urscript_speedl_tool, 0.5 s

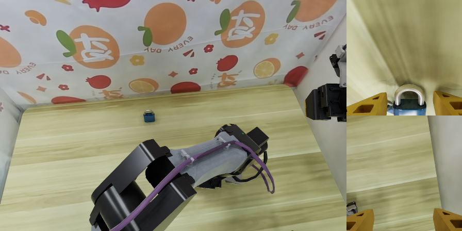R 326 447 302, 2 91 41, 100 0 -4, 53. L 69 677 254, -30 92 24, -9 22 -97, 40. Camera 695, 0 84 54, 100 0 0

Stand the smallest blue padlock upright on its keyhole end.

speedl(in_tool([0.000, 0.000, 0.000, 0.00, 0.00, 0.00]), a=5) # right
rq_move(105) # right
speedl(in_tool([0.001, 0.002, 0.001, 0.01, 0.00, 0.00]), a=5) # left
rq_move(184) # left
